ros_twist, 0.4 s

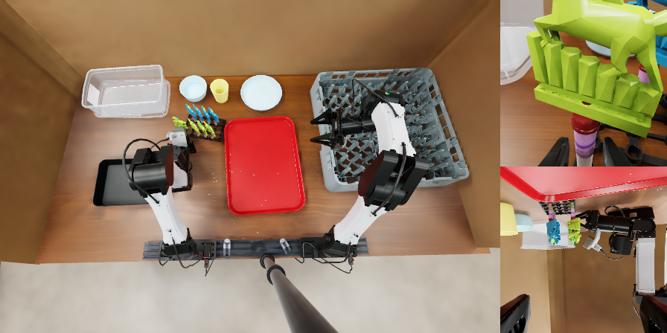R 375 -192 203, 8 89 -46, -99 13 9, 67. L 462 298 33, 97 9 -23, 9 -100 -1, 23. Camera 29 30 895, 31 -1 -95, -2 -100 0

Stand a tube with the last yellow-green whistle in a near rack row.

right_twist: {linear: {x: 0.000, y: 0.000, z: 0.000}, angular: {x: 0.00, y: 0.00, z: 0.00}}
right_gripper: {position: 0.068}
left_twist: {linear: {x: -0.102, y: -0.009, z: 0.024}, angular: {x: -0.02, y: 0.14, z: 0.00}}
left_gripper: {position: 0.024}
